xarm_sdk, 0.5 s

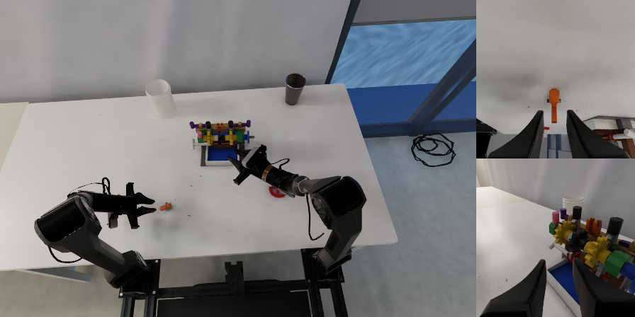R 347 -30 162, 63 75 -19, 77 -64 3, 29. L 221 277 54, 16 -64 -75, 97 24 0, 26. Camera -124 -39 979, 49 0 -87, -5 -100 -3
right.set_servo_cartesian([347.4, -30.2, 162.2, 169.6, -79.2, 60.7])
right.set_gripper_position(246)
left.set_servo_cartesian([221.5, 277.4, 53.7, 179.6, 41.6, 103.6])
left.set_gripper_position(218)

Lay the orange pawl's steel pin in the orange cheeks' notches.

right.set_servo_cartesian([347.2, -30.2, 162.2, 169.5, -79.1, 60.9])
right.set_gripper_position(251)
left.set_servo_cartesian([226.4, 255.3, 28.1, 179.4, 41.7, 103.2])
left.set_gripper_position(228)
